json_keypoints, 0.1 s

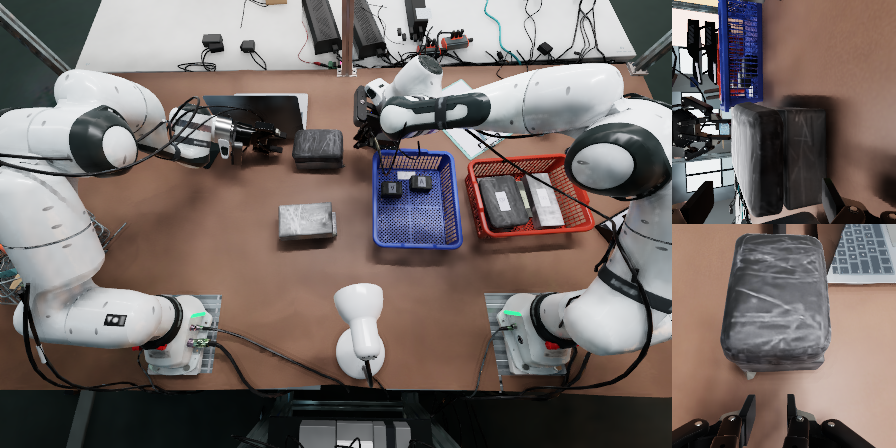R 569 -24 98, 2 46 -89, 100 -4 0, 30. L 581 230 78, -4 -94 -34, 0 34 -94, 88. Camera -11 34 933, 32 2 -95, 0 -100 -2
{"right": {"points": [567.0, -79.5, 204.5, 544.2, -23.2, 98.1, 594.2, -25.1, 98.1]}, "left": {"points": [585.6, 342.9, 119.1, 581.2, 248.5, 27.5, 580.9, 211.8, 129.4]}}

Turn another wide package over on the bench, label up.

{"right": {"points": [569.4, -76.6, 199.4, 546.1, -19.0, 93.6, 596.5, -21.0, 93.5]}, "left": {"points": [585.6, 342.9, 119.2, 581.3, 248.7, 27.3, 580.9, 211.7, 129.6]}}
